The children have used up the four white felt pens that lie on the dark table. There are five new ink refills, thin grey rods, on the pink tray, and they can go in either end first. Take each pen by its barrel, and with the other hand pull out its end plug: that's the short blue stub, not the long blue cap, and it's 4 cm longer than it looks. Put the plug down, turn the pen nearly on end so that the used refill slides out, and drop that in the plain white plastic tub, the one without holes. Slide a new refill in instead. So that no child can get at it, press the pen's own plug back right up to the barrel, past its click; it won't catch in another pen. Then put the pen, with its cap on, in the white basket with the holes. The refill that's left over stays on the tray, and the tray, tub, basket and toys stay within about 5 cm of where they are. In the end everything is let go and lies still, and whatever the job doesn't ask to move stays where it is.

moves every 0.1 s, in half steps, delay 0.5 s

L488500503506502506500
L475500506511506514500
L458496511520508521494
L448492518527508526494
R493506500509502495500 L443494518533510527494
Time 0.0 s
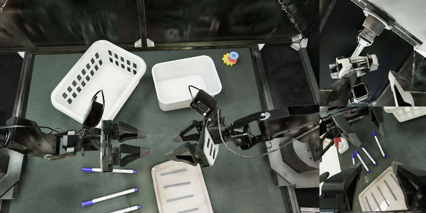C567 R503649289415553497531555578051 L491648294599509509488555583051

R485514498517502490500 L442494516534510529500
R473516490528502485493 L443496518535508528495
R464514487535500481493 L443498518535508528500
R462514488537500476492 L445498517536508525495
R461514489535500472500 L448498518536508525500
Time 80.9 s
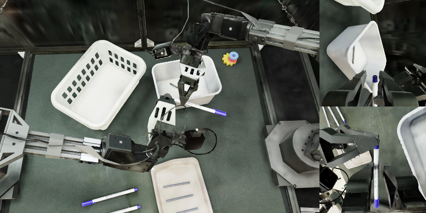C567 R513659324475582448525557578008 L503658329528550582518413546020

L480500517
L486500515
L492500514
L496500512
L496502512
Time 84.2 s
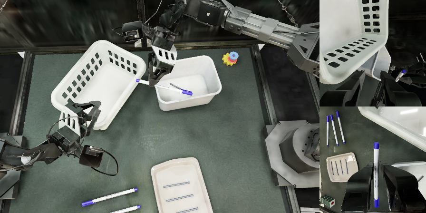C567 R488649335460581458492542590008 L453653320557548567530412538024

R440468506515484526493 L477520486501508509500
R432466508519480531493 L491520494502504511500
R447470504513484522493 L498520497502502511500
R445468505514484524493 L500522496502502511500
R438468509518480529493 L500520496502502511500
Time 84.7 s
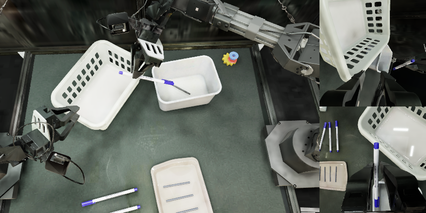C567 R477644339452579461476531592008 L441652316565547560532412535024

R427472511521478534493 L500520496503502510500
R431478509520478533493 L501516497502502508500
R451482504513486522493 L501512497
R465496496508492509493 L500506500
R473504490507496503493 L501502497
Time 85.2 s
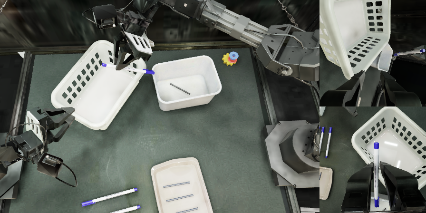C567 R465640344443574464460513591008 L440653315565548559533412535024

R477510488504496500493
R480504486503498498493
R484502489
R487498489504500500493
R487498489
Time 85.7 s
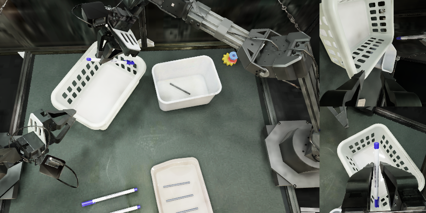C567 R456642347438570465451499587008 L440655315564549559536413534024

R486498488502498499493
R484498489502498499493
R488492488
R492486486
R493480485
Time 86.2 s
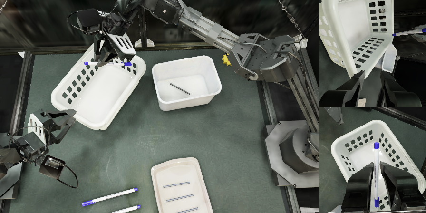C567 R454646348440573467450498587008 L440655315564549559536413534024

R494482487
R494482487
R494482487
R494482487
R497482490
